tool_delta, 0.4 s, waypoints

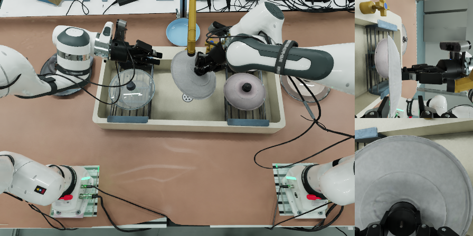R 82 753 461, -50 87 1, 87 50 -1, 37. L -84 687 473, 95 30 -4, 30 -95 0, 42. Camera 1035, -2 95 32, 100 2 0

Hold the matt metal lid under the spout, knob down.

R505495504500500502463 L500500500500500500499
